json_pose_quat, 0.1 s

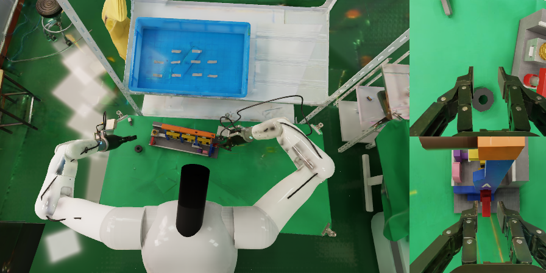R 396 -133 105, 9 49 -87, 98 -20 -1, 25. L 436 340 77, 40 -32 -86, 0 -94 35, 31. Camera 40 -42 1347, 30 -1 -95, -1 -100 1
{"right": {"position": [0.396, -0.133, 0.105], "rotation": [0.167, -0.750, -0.610, -0.194], "gripper": 0.025}, "left": {"position": [0.436, 0.340, 0.077], "rotation": [0.172, 0.964, 0.035, 0.201], "gripper": 0.031}}

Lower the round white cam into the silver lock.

{"right": {"rotation": [0.166, -0.750, -0.610, -0.194]}, "left": {"position": [0.517, 0.383, 0.076], "rotation": [0.035, 0.966, 0.147, 0.212]}}
